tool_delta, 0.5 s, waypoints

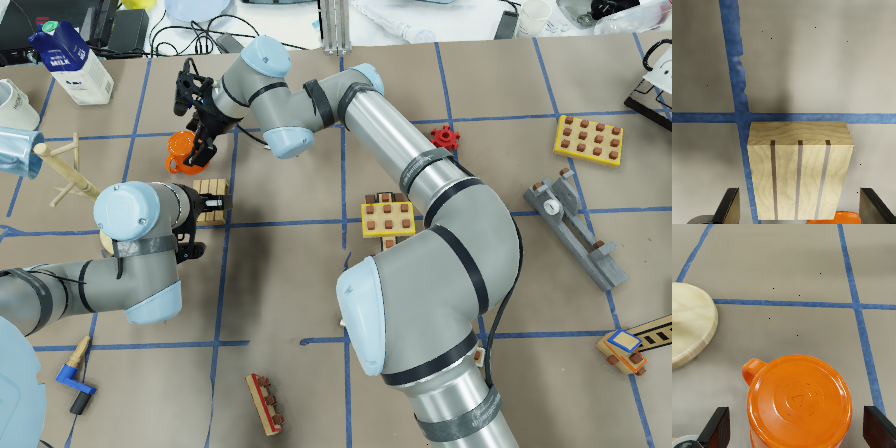R -352 748 532, -70 71 -6, -8 1 100, 88. L -306 756 402, -2 87 50, -100 0 -3, 81. Camera 802, -5 91 42, 100 5 0

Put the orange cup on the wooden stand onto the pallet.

R500501522500500500500 L500500500500500500501
